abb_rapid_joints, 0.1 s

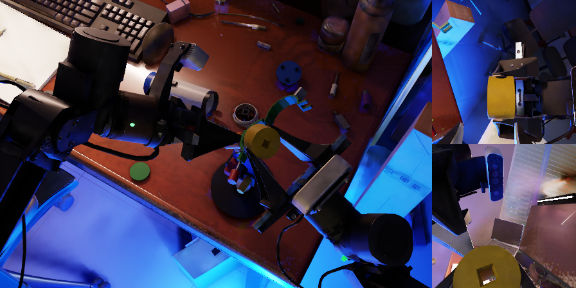R joints 37 74 35 65 -13 -9, 298 -43 343, 58 69 42, 68 -70 22, 42. L joints -27 94 111 -58 48 -13, 299 7 363, 9 -89 -45, -63 -40 66, 39. Camera 2 -4 879, 48 4 -88, 2 -100 -3
T_ROB_R: MoveAbsJ [37.0,73.5,35.1,64.7,-12.5,-9.4], vmax, fine, tool0;
T_ROB_R: g_MoveTo 42.0;
T_ROB_L: MoveAbsJ [-26.9,93.7,110.8,-57.9,48.4,-13.3], vmax, fine, tool0;
T_ROB_L: g_MoveTo 39.4;

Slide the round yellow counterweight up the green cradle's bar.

T_ROB_R: g_MoveTo 0.0;
T_ROB_L: MoveAbsJ [-27.8,94.0,110.3,-56.6,48.0,-14.3], vmax, fine, tool0;
T_ROB_L: g_MoveTo 40.5;
